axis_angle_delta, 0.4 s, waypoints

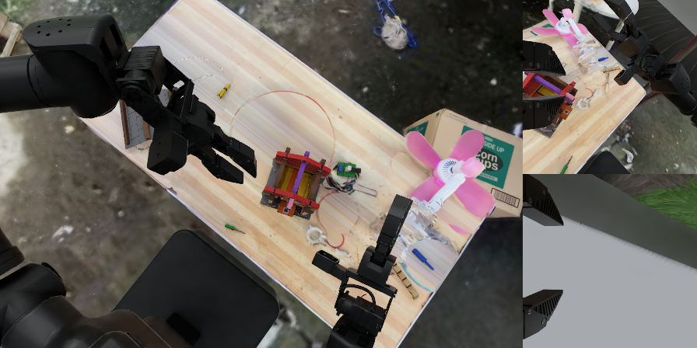R 567 -192 375, 93 29 24, -33 32 89, 86. L 408 81 397, 9 -68 -72, -72 46 -52, 28. Camera 342 -12 985, 14 11 -98, 62 -78 0

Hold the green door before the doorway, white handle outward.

right position: 3.9 -3.9 -1.9; rotation: 0.92 0.13 0.36 16.3; gripper: 8.7
left position: 0.9 -0.3 1.3; rotation: 0.14 -0.62 -0.77 17.1; gripper: 2.8
